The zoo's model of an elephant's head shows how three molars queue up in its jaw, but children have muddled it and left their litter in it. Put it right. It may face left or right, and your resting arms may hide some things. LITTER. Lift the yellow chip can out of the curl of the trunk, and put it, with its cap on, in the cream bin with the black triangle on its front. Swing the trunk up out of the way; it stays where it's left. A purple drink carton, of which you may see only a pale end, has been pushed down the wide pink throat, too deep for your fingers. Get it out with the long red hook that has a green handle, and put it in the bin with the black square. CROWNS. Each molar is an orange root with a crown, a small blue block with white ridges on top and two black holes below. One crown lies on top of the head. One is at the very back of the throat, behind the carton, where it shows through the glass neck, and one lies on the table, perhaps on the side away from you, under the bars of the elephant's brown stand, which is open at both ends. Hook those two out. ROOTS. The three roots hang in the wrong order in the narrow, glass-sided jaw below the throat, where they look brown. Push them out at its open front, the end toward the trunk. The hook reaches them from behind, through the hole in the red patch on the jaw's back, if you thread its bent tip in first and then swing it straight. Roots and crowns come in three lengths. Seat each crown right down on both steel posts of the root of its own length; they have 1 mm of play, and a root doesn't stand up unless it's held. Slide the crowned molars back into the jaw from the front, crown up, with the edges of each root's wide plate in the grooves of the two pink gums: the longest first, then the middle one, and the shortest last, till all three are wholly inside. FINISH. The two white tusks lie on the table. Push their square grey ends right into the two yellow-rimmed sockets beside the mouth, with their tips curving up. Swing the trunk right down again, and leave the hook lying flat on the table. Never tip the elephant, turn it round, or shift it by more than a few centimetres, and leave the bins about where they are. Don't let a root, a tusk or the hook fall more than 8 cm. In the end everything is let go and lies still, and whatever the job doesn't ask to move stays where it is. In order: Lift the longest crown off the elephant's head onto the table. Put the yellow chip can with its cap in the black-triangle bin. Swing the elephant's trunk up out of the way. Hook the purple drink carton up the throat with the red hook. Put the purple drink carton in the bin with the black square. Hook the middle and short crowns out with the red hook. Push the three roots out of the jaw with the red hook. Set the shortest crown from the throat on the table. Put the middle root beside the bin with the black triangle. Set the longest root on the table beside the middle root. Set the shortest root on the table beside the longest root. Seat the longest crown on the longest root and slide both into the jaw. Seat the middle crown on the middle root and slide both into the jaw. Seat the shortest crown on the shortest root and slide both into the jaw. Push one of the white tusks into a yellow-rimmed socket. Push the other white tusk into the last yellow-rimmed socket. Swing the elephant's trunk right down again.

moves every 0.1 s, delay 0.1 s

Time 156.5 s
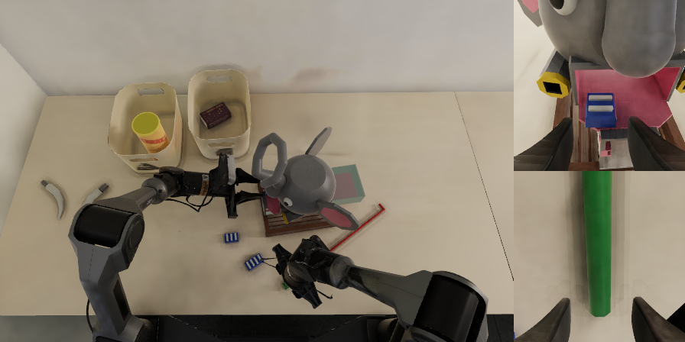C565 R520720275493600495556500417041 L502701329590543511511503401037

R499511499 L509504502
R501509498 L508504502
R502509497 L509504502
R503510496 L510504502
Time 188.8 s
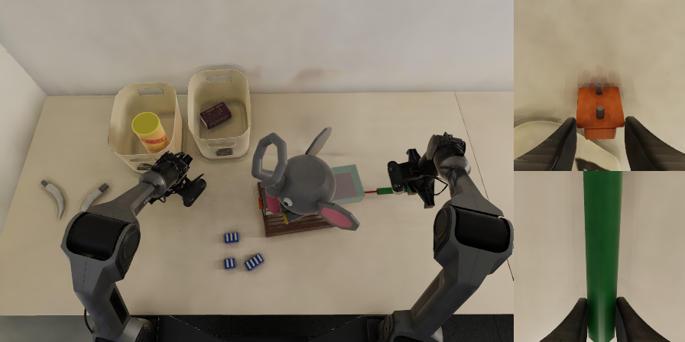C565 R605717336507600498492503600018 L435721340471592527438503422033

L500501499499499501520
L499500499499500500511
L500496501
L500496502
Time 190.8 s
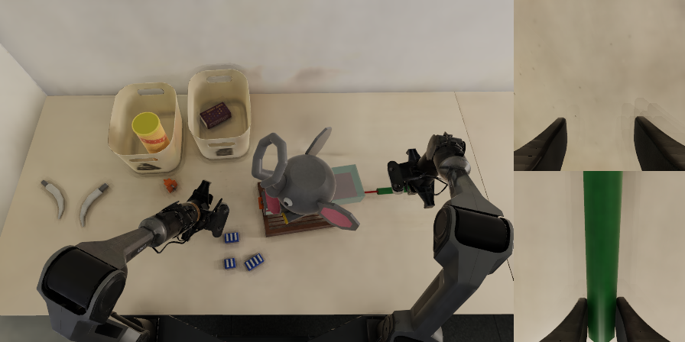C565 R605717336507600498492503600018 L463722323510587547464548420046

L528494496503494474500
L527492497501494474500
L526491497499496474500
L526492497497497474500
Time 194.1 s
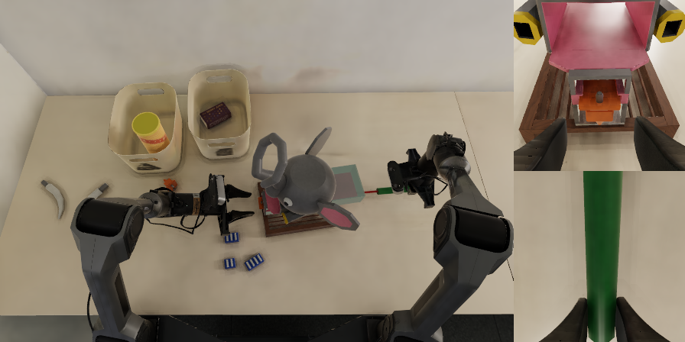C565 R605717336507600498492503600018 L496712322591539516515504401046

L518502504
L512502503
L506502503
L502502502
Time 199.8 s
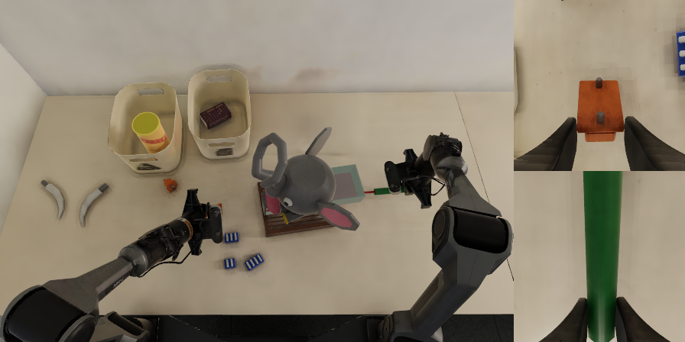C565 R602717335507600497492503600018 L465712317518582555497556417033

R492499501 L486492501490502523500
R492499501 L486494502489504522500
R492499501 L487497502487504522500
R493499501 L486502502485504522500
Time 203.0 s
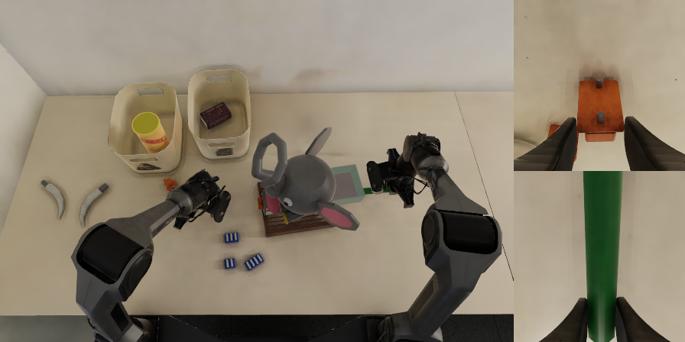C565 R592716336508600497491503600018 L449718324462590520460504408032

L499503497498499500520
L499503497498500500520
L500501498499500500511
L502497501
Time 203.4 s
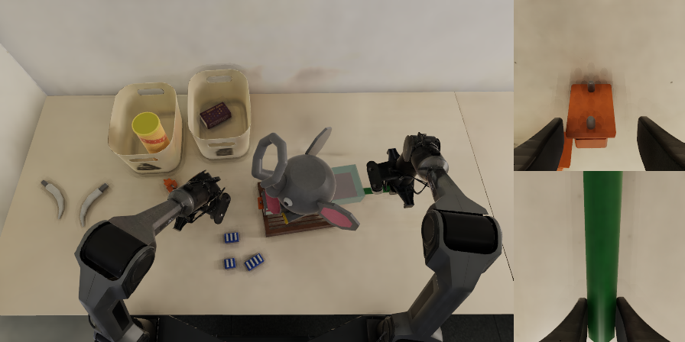C565 R592716336508600497491503600018 L448720323461590517461501408051

L502496502
L501496502
L506483499503500497495
L510470496505501495495
L519479489509501490500
L528495482512501485500
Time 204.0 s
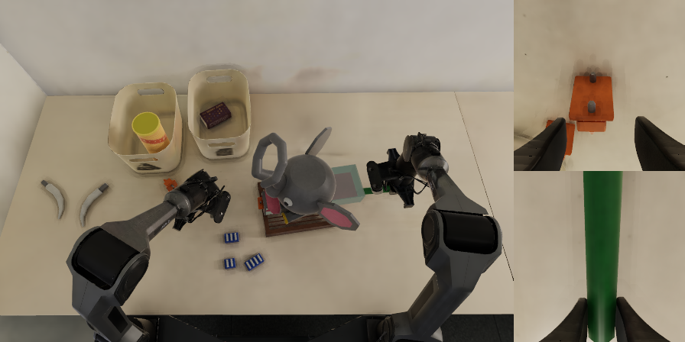C565 R592716336508600497491503600018 L450715322464591520461505408047

L533508481514500481500
L536510484515499478500
L535507489515498476500
L533504492514498476500
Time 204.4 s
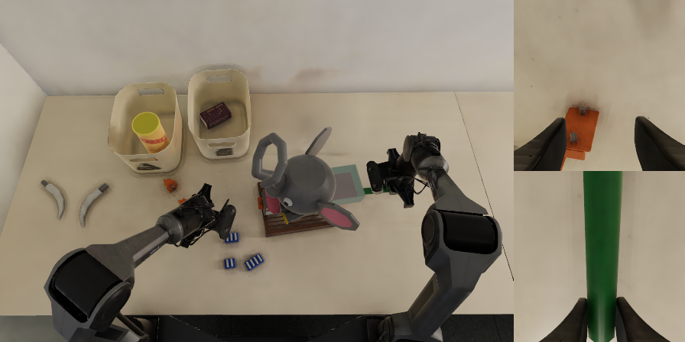C565 R592716336508600497491503600018 L458717314480593531465523409047

L532502495512497475500
L532500497511497474500
L532497500510497474500
L532495502508498473500
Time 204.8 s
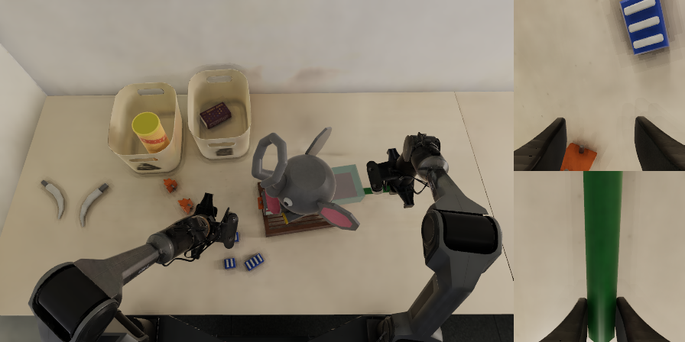C565 R592716336508600497491503600018 L467719311502591542478541411047

L532493505506498473500
L531491507505498473500
L530489510503497472500
L530488512502497472500
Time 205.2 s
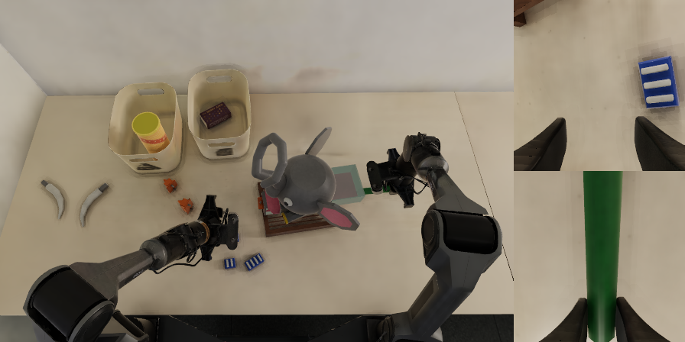C565 R592716336508600497491503600018 L476718312524585547493550414047

L529489513499499472500
L528491512497501473500
L527492512494502473500
L527491513494503474500
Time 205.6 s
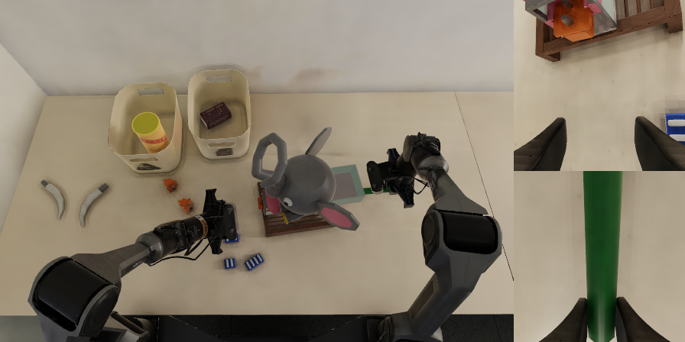C565 R592716336508600497491503600018 L483716316546575548510549413047

L521491510495503481500
L519491509495504482500
L517493509494504482500
L515493508494504483500
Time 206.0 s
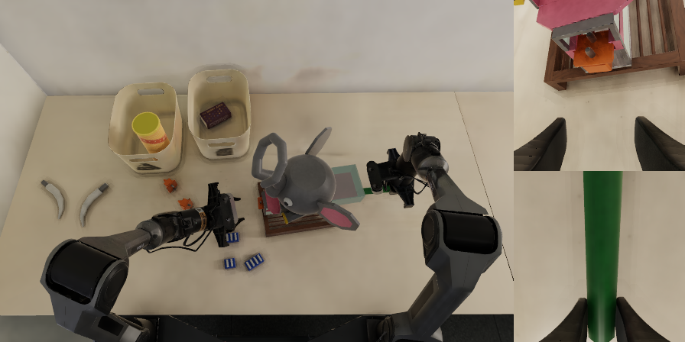C565 R592716336508600497491503600018 L488714320561567542518540410047

L515493506493504483500
L514493505492505483500
L513494504492505484500
L512494502491507482500
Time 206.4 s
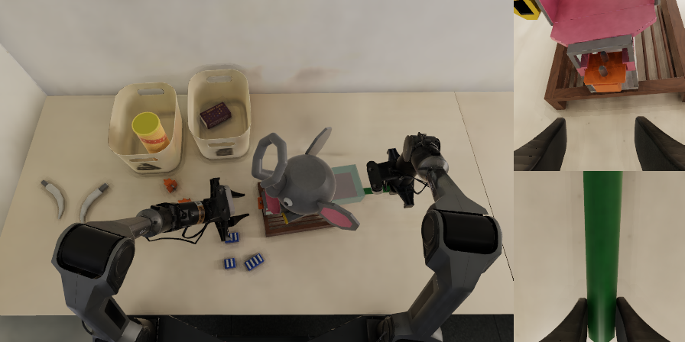C565 R592716336508600497491503600018 L492714322574558534521528406047

L512494500489508480500
L511494498487509478500
L510493495486509478500
L508493495490507484500
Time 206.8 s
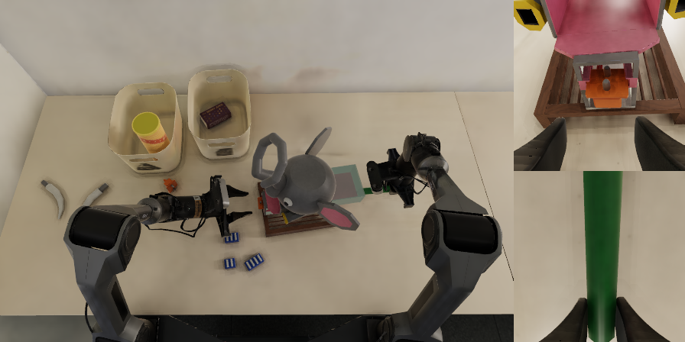C565 R592716336508600497491503600018 L494713323585548523520513403047

L505493496495505491500
L504494498498503495500
L503495499499502496500
L503495499499501497500
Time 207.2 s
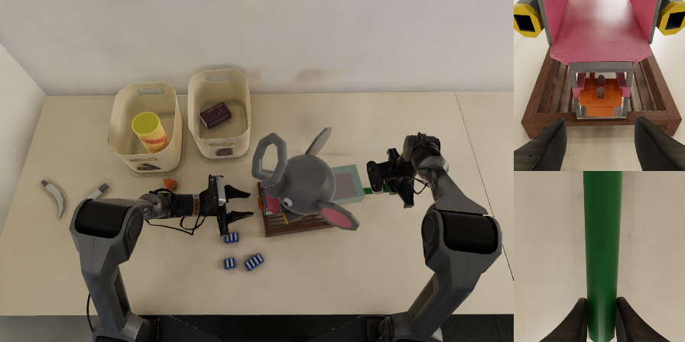C565 R592716336508600497491503600018 L495713322589542518517506402047

L503495499499501497500
L502496499
L502497499
L501499499
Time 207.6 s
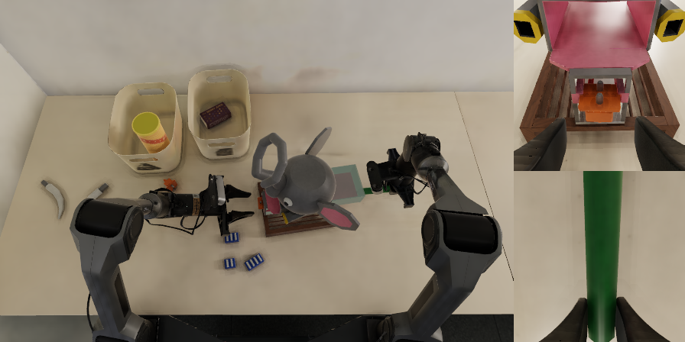C565 R592716336508600497491503600018 L495712322590540517516504401047

hold
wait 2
L506502501
L511502503
L515503504
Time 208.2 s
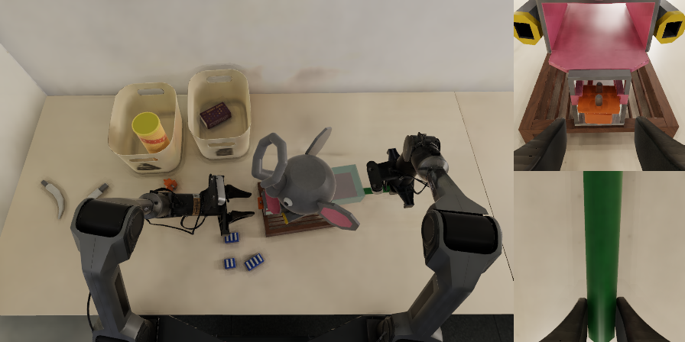C565 R592716336508600497491503600018 L496712322591539516516504401047

L518503505
L512504504
L506503503
L501503503
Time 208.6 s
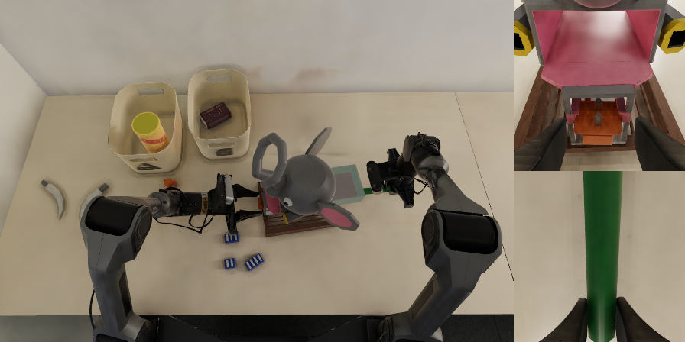C565 R592716336508600497491503600018 L501712322591539515515504401047

L500502503
L500502503500499501479
L500502502500499501479
L500502502500499501491
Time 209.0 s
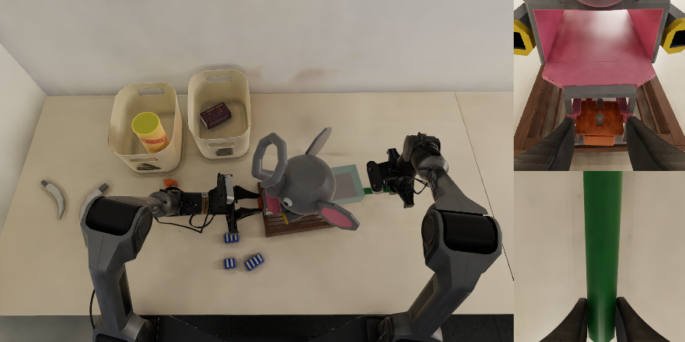C565 R592716336508600497491503600018 L501712323591539516515504401034

L500502501500499501494
L500502501500500501494
L500502501500500501494
L500501501500499501504
hold
L495501500
L491502499
L488502499
L489501498
L487501498
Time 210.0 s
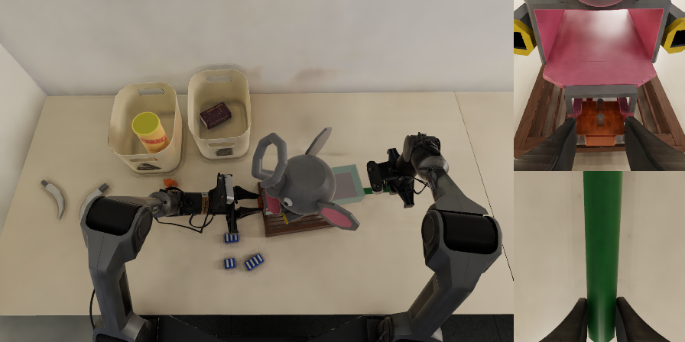C565 R592716336508600497491503600018 L501712323591539516515504401033

L486501498
L484501497
L484501497
L486501498
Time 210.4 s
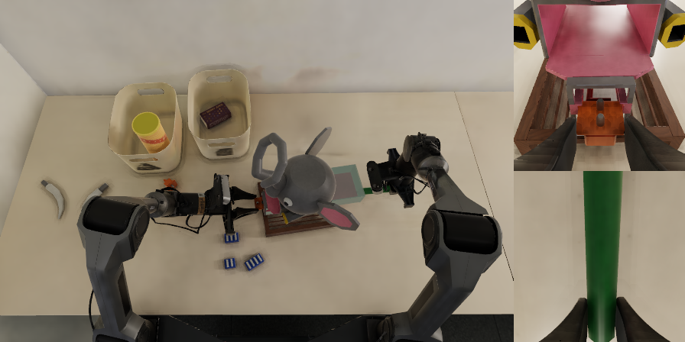C565 R592716336508600497491503600018 L498712322591539516516504401033

L490501498
L493499498
L496498496
L497496495
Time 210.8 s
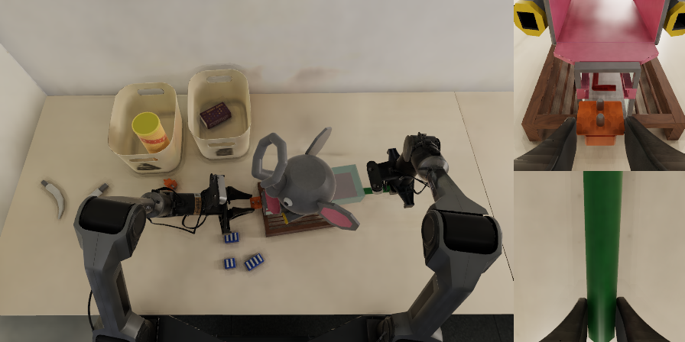C565 R592716336508600497491503600018 L496714323590541517517504402033

L498496495
L499496496
L500495497
L501495498
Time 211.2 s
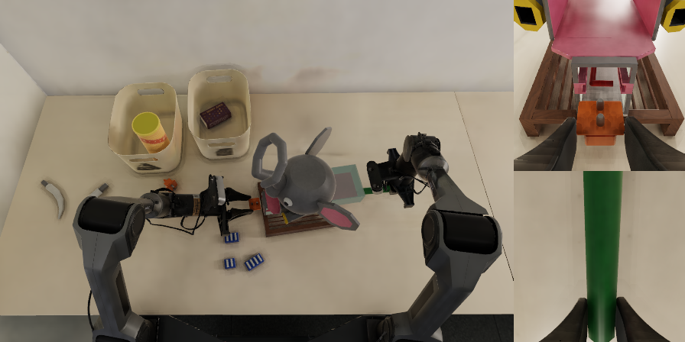C565 R592716336508600497491503600018 L495714322590541517517503402033

L501496499
L500498500
hold
hold
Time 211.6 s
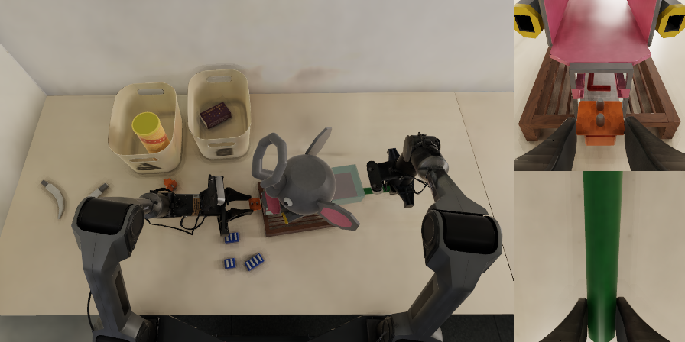C565 R592716336508600497491503600018 L495713322590540516516504401033

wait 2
R515500497 L497500497502499503500
R529500494500502500490 L493501494503497506500
R532500493500503500490 L492502494504496507500
R537501492500504500490 L492504496504495509500
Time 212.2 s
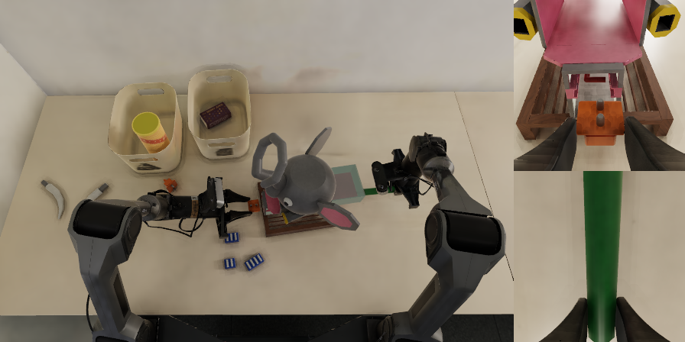C565 R598716335508600497493503600018 L494712320589542518517507402033

R540501492500504500490 L492504496505494511500
R535501493500503500490 L493504497505494510500
R537502493500503500490 L494505495505494511500
R539503493499504500490 L493505495505494512500
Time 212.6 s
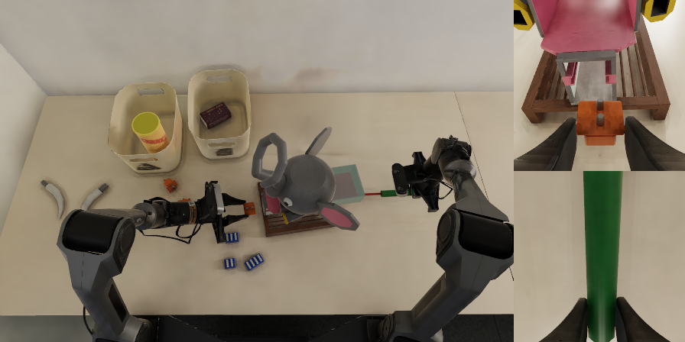C565 R608716332508600497497503600018 L491712318584549525520514403033

R534503494499503500490 L494505496504494511500
R532503491499504500490 L491505495505494512500
R531503487499504500490 L488506493506493514500
R524503474499508501490 L483506492506492516500
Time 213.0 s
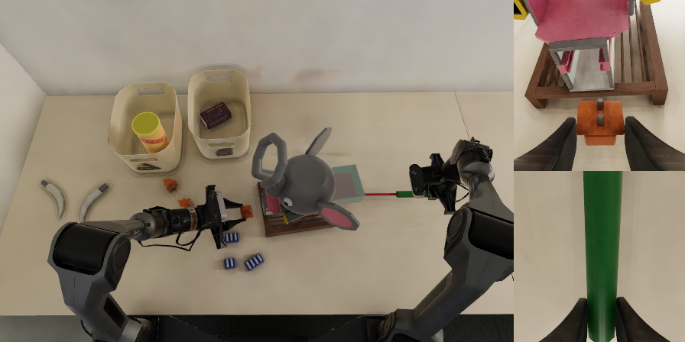C565 R619716331508600498501502600018 L489713316576557532523523405033

R516503464499512501490 L480506492506492517500
R508503469499510501490 L484505496503494512500
R502502468500511500490 L484505496503494511500
R499501463500513500490 L482505495503494512500
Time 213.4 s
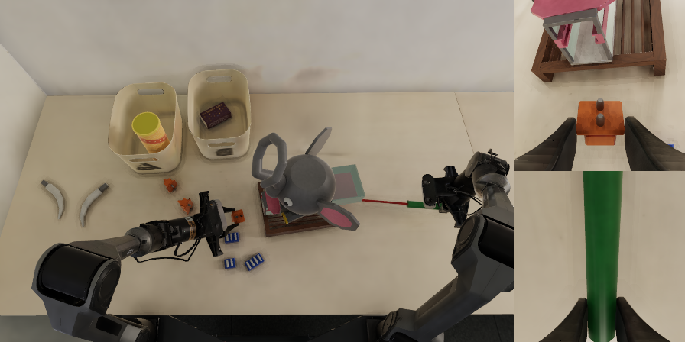C565 R624716321507600495511504599018 L484714313564565541525533409033

R498501465500512500490 L483505495503495511500
R496501463500513500490 L481506495502495513500
R494501460500514500490 L478505494502494514500
R495502465500512500490 L480505495501494512500
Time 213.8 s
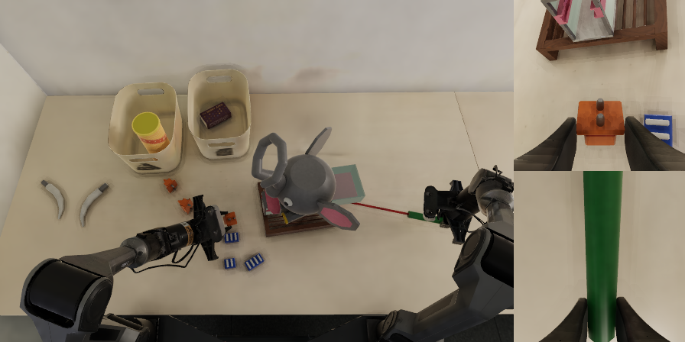C565 R622716310506600495524503597018 L479715312554570547524540412033

R493502464500513500490 L478505494501494512500
R490501461500514500490 L476505493500494513500
R491501465499513500490 L478504494500495512500
R488502464499513500490 L476504494499494513500
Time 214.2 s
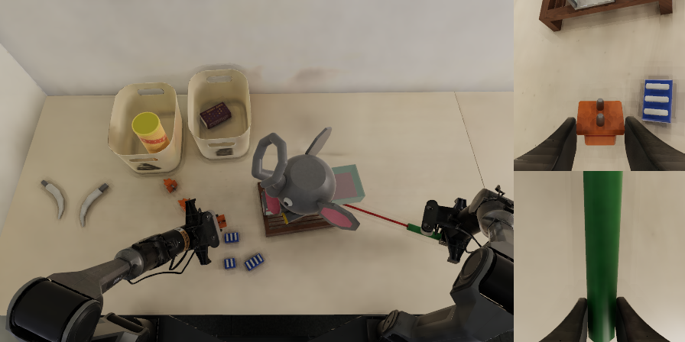C565 R619716299505600495538503593018 L472715310542575551523546414033

R486501462499514500490 L474504493498494514500
R487501467500512500490 L477504493498495512500
R486502466499513500490 L474504493497495514500
R485502464500514499490 L471503492496494516500
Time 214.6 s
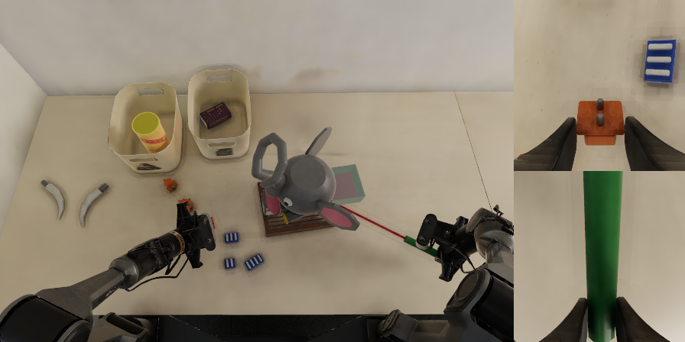C565 R614716287504600493552503586018 L464716308528580553520549415033

R488501470500511500490 L468502492494494517500
R493502479499507500490 L468500493492494518500
R497502486499504500490 L471498495491495517500
R498502487499504500490 L474496496490495516500
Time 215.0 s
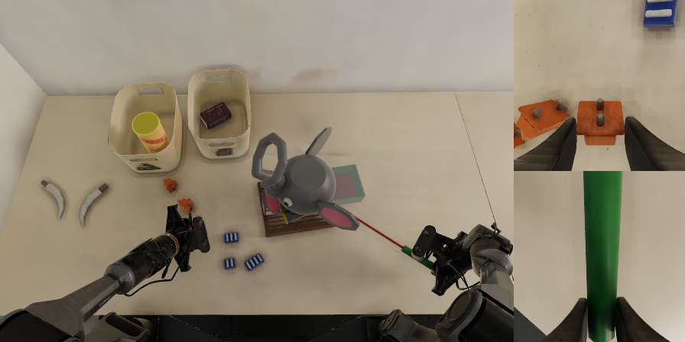C565 R611715281504600493559503581018 L455716306511586550517548414033

R499502489499503500490 L477496498488496515500
R500502492 L479495500487496515500
R502502498 L480496503486496514500
R505502502 L480499503484496514500
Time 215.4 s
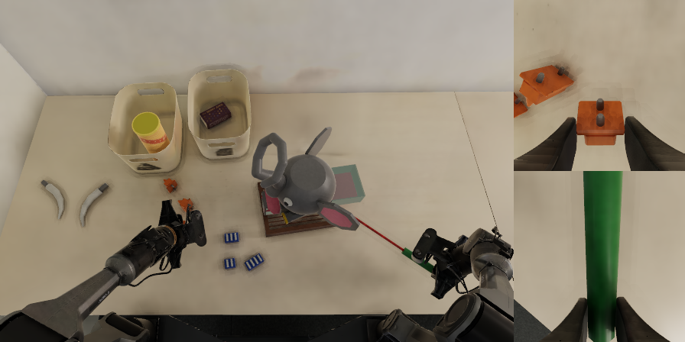C565 R610715279504600493561503579018 L448714306495591541512541410033

R507502505 L480500505483496513500
R509502508 L481501506483496513500
R511501510 L482503507483496513500
R511501512 L482504508483497513500
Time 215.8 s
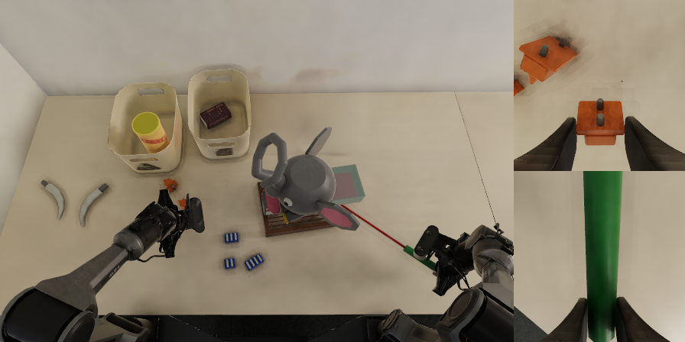C565 R612715281504600493561503579018 L442713310481595527510529405033

R514502515 L480506509482497513500
R516502518 L479508509482496513500
R525503519 L482511507484497511500
R531504517 L485513505487497509500
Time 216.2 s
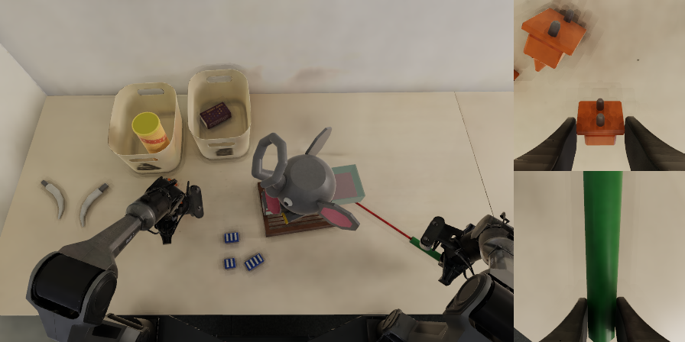C565 R617715287505600494562501579018 L437715314469594511511515402033

R531504512498499501490 L488513503490498508500
R524510506498498501490 L489514502492499507500
R517515501498498502490 L491513501493499505500
R512517499498499502490 L492512500494499505500
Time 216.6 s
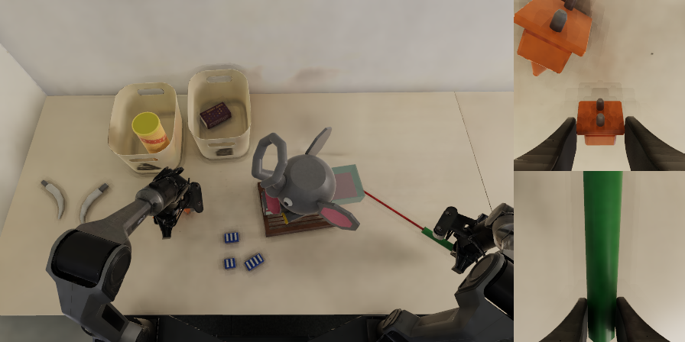C565 R626717292505600494561501579018 L434719316463593502511507401033

R509513499 L494509499495499504500
R507511500 L495507498496499503500
R504511500 L496506498497499502500
R503511499 L497506498498499502500
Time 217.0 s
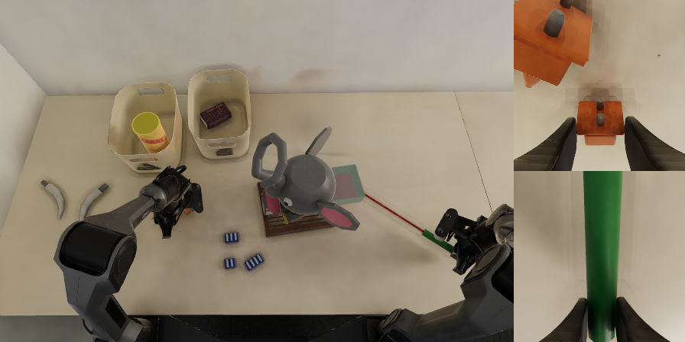C565 R628721292504600493561503579018 L433722317461592499511504401033

R502512498 L497506499498499502500
R501513497 L498507499498499502500
R500513496 L498507498498499502500
R499511495 L498506498
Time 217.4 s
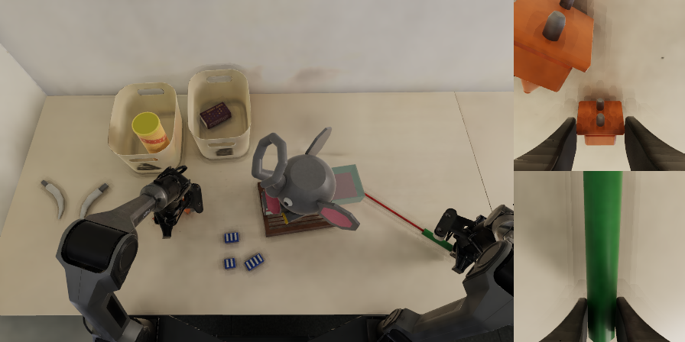C565 R629724294505600494561502580018 L433724317461592499511504401033

R498508494 L498504497
R498507494 L498504497498499502500
R498506494 L497504497498499502500
R498505494 L497504496498499502500
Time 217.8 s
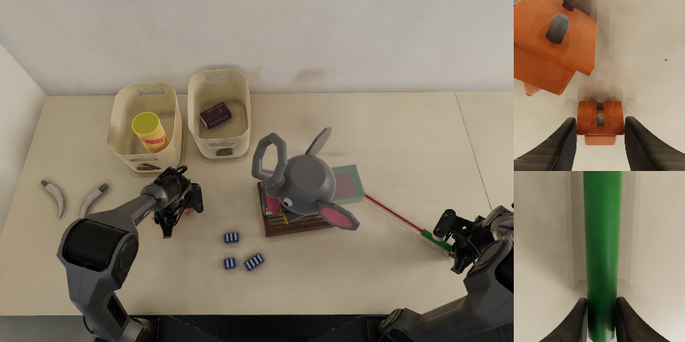C565 R630725294505600494560502580018 L432724317461592500511504401033

R498505494 L498503496
R499504495 L498503497
R500503497 L498503497
R500501498 L498503497
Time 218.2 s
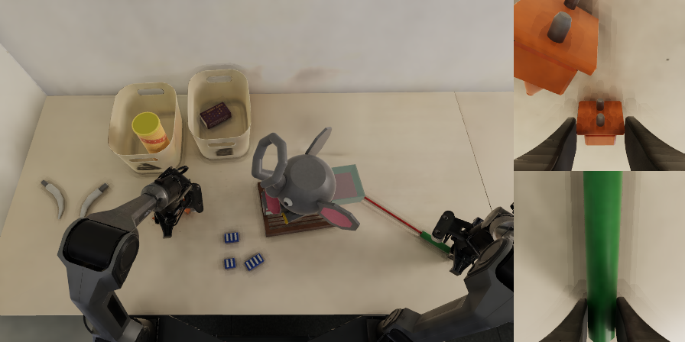C565 R629726293504600493560503580018 L432724317460592500512505401033

L499503497
L499503497
L499503497
L499503497
R500500500500500500530 L499503497
R500500500500500500530 L499503497
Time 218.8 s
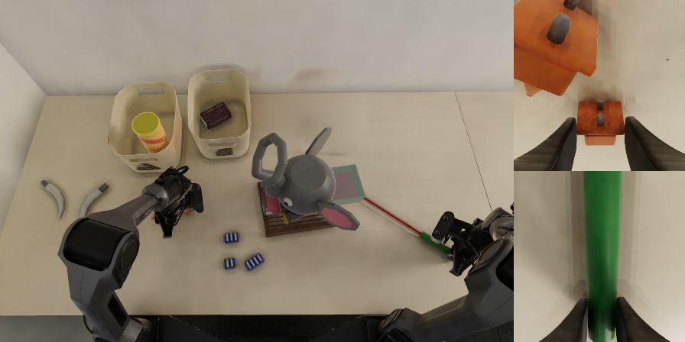C565 R629726292504600493560504580022 L432724317460592500511505401033

R500500500500500500520 L499503497
L499503497
L499503497
L499503497
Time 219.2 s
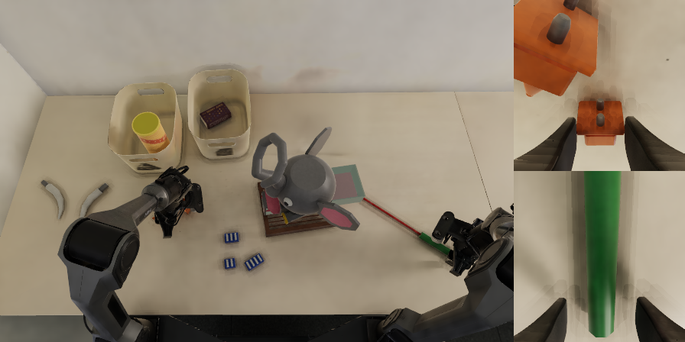C565 R629726292504600493561504580046 L432724317460592500511505401033

L499502497
R500485500 L499503497
R499470500 L499503497
R500463501 L499503497
R487463502502499500500 L499503497
R475467503503499500500 L499502497
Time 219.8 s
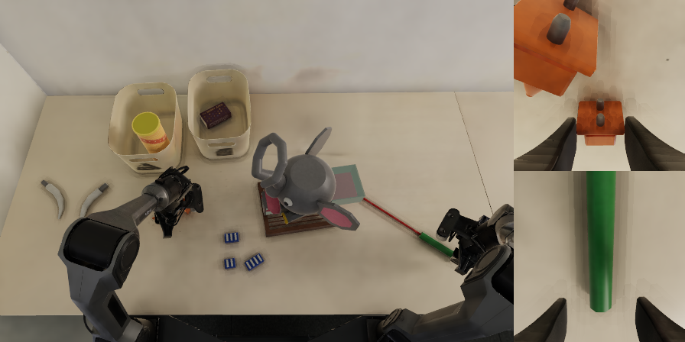C565 R629719292505600493561503579046 L432724317460592500511505401033

R465470504504498500500 L499503497
R470481502502499501500 L499503497
R467485500503499502500 L499503497
R462485499504499503500 L499502497
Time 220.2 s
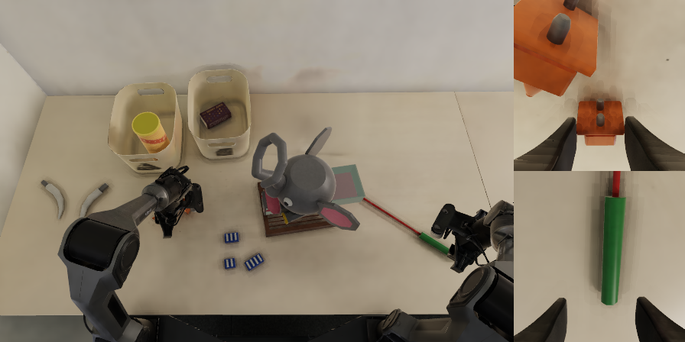C565 R622710293507600497559498581046 L432724317460592500511505401033

R456483499505499503500 L499502497
R464486500504499503500 L499503497
R464488497504498503500 L499503497498499500520
R460488496505497503500 L499503497498499500520
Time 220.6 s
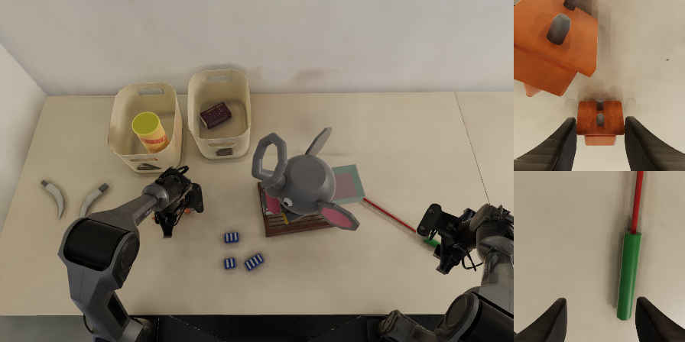C565 R611705293506600503557494582046 L432724317460592499511504401037

R454488494505497504500 L499501497499499500511
R463491495504498504500 L500498499
R463492493504497505500 L500493499
R460492492505496505500 L500489498500501500500
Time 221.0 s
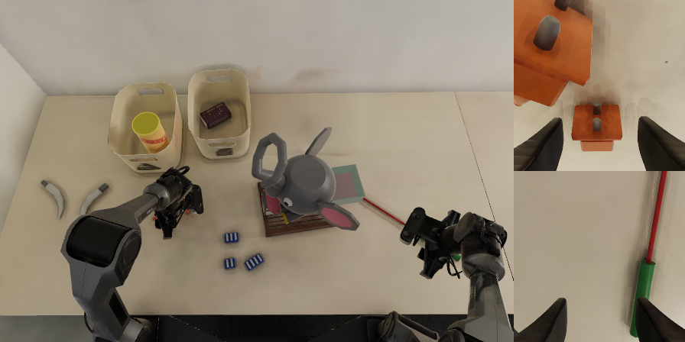C565 R599702291504599509554490584046 L432725316459591498512503401052

R454492490506495506500 L500485498
R464494492504496505500 L501486499
R464495490504495506500 L502486499
R460495488505493507500 L502485500501501499500
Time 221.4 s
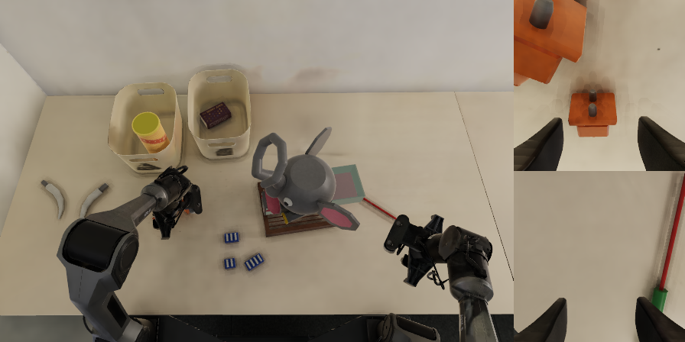C565 R588700289500599516550486586046 L431723316459591497511502401052

R454495486505492508500 L503483500
R463496488504494507500 L503485501
R464497487503493508500 L504487501502503498500
R461496485504490509500 L505488501502505498500
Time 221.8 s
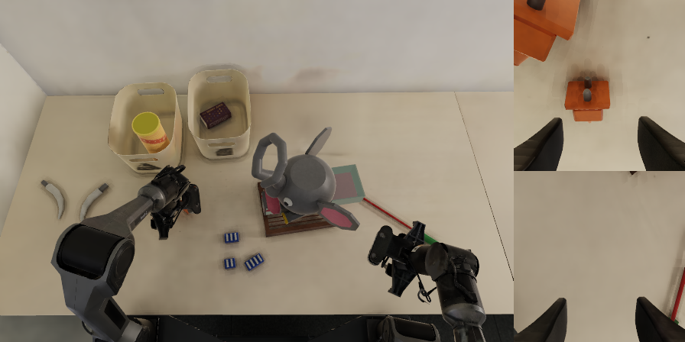C565 R576698285493597522543484589046 L431719315459591497511502401052

R456496483504488511500 L505488500502507498500
R454495482503486512500 L505490498501508498500
R454494482502484512500 L506491496501509498500
R462494485501487510500 L506492497501508498500
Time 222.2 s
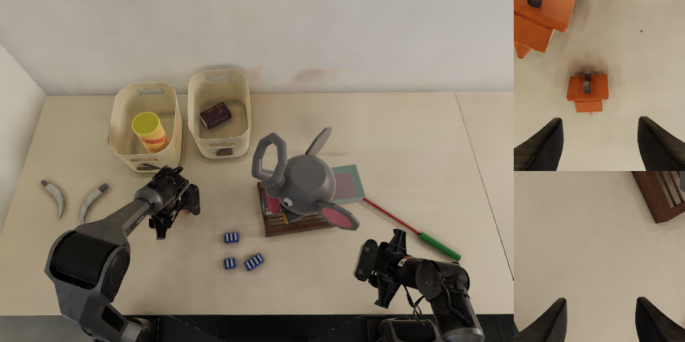C565 R563697281480595525532482593046 L432717314460592500505502400052

R462492485500485510500 L508492498501509498500
R459490485499483511500 L509491500502510497500
R467491488499486509500 L509492501502508497500
R465488491499484508500 L510492502501508497500
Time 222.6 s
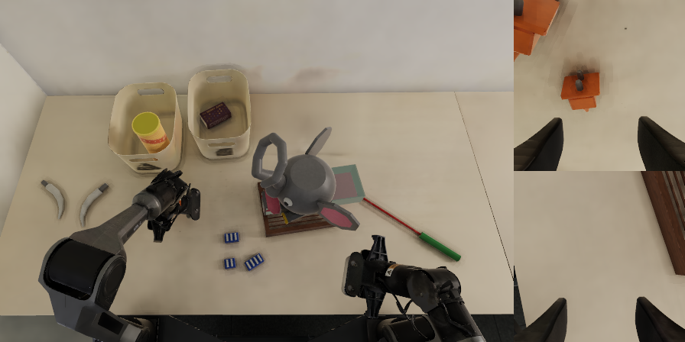C565 R552695276467592521517484597046 L433715313461592503497502400052

R461486494498481508500 L512491502501509497500
R468487497499485506500 L511492502501507497500
R466487502499485506500 L512491504501508497500
R461488506498483505500 L514490506501508496500
